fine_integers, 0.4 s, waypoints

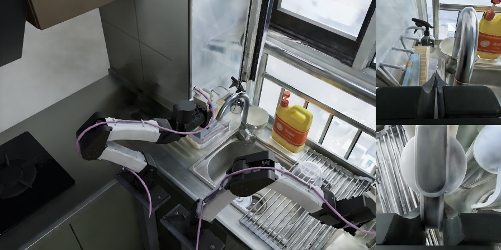R 363 -515 105, 79 -24 -56, -31 -95 -3, 18. L 324 90 210, 99 10 -10, 10 -99 0, 0. Camera -422 -530 1126, 49 50 -71, 71 -70 0
36347,-51523,10472,26302,-4467,14123,1773,32412,8962,21038,-22786,-1192,-20618,0

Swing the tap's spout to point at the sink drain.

35845,-52376,9731,25967,-4934,13629,0,32881,9067,21010,-22694,-1029,-20664,0
